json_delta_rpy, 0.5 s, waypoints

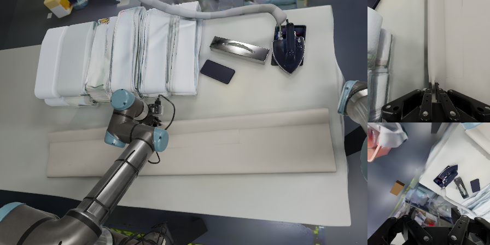R 380 -573 436, 49 2 -87, -3 100 0, 87. L 469 250 82, -1 0 -100, -88 47 1, 9. Camera 0 5 1058, 38 13 -92, -45 -84 -31

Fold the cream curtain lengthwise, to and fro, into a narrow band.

{"left": {"position": {"x": -10.1, "y": 3.7, "z": 34.0}, "rotation": {"roll": -0.3, "pitch": -0.3, "yaw": 0.0}, "grip": 0.00}}
